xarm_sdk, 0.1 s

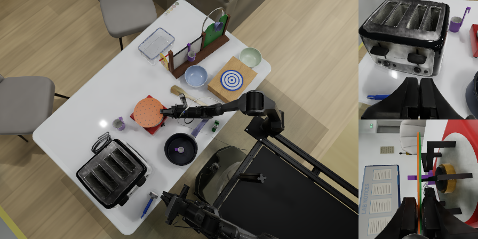R 474 46 119, 79 60 -16, -12 -10 -99, 4. L 203 333 235, 82 21 -54, 19 -98 -8, 0. Camera 216 227 1154, 16 -19 -97, -77 -64 0
right.set_servo_cartesian([473.9, 46.3, 118.5, -99.0, -0.2, -52.8])
right.set_gripper_position(40)
left.set_servo_cartesian([202.9, 332.8, 234.5, -171.5, -57.2, 4.0])
left.set_gripper_position(0)

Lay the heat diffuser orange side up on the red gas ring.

right.set_servo_cartesian([473.6, 45.1, 117.4, -99.1, -0.3, -53.2])
right.set_gripper_position(423)
left.set_servo_cartesian([202.9, 332.5, 234.7, -171.5, -57.2, 4.0])
